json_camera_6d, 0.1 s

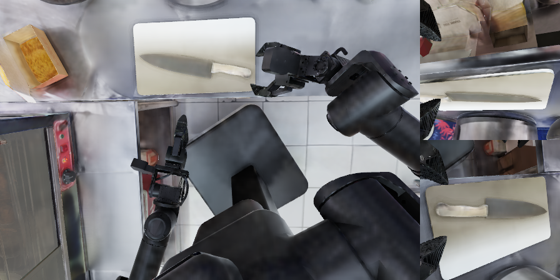R 123 -197 703, -50 -24 83, 17 -97 -18, 75. L -78 -71 833, 19 -90 39, 4 -38 -92, 82. Camera 868, -6 17 -98
{"right": {"position": [0.123, -0.197, 0.703], "rotation": [-0.849, -0.050, -0.526, 0.166, -0.970, -0.176], "gripper": 0.075}, "left": {"position": [-0.078, -0.071, 0.833], "rotation": [-0.981, -0.193, 0.033, 0.044, -0.384, -0.922], "gripper": 0.082}}

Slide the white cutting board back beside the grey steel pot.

{"done": true}
